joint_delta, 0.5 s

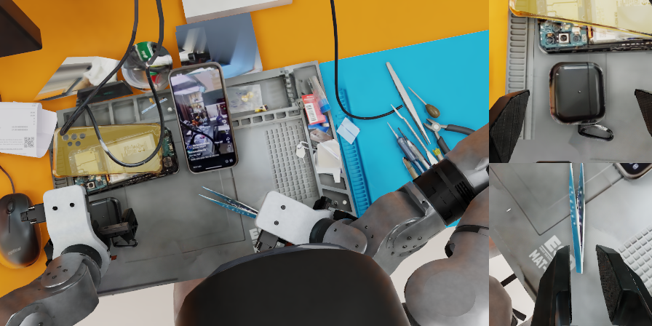R joints -67 -57 109 -55 80 13 -58, 128 -26 52, 36 48 -80, 81 -59 1, 19. L joints 30 78 11 -46 -102 33 43, 183 212 55, 52 -2 -86, 0 -100 2, 82. Camera 104 18 698, 17 -4 -98, -21 -98 0

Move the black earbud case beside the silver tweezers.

R500500500500500500500501 L505507491499481486524500
